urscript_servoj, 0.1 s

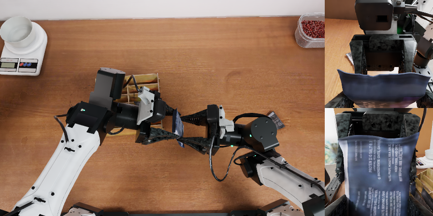R joints 21 77 19 66 -63 13, 221 -4 238, 11 99 6, 99 -10 -11, 49. L joints -17 77 59 -37 71 48, 225 12 264, -11 -96 -26, -99 8 11, 52. Camera 15 35 901, 37 1 -93, -1 -100 -2
servoj([0.3613, 1.3477, 0.3387, 1.1539, -1.0925, 0.2330]) # right
rq_move(111) # right
servoj([-0.2966, 1.3486, 1.0228, -0.6461, 1.2475, 0.8319]) # left
rq_move(101) # left

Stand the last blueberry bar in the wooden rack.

servoj([0.3613, 1.3477, 0.3387, 1.1539, -1.0937, 0.2330]) # right
rq_move(0) # right
servoj([-0.2959, 1.3502, 1.0243, -0.6436, 1.2456, 0.8381]) # left
rq_move(130) # left
